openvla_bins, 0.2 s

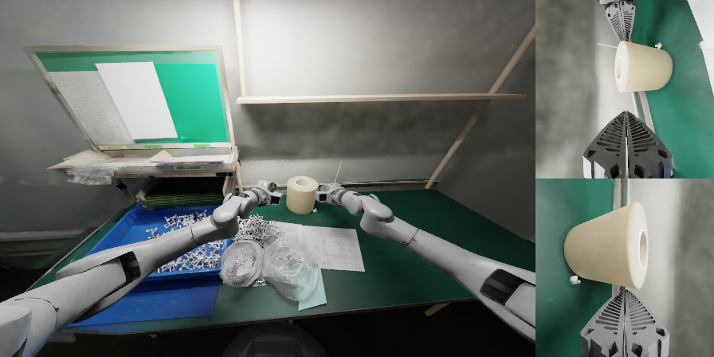R 302 63 845, -6 -8 100, -4 -100 -8, 0. L 35 41 791, 38 -14 91, -14 97 21, 0. Base. Camera 652, -1 -84 -54

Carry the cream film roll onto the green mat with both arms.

128 128 128 128 128 128 0 128 129 136 128 126 129 0 128 128 128
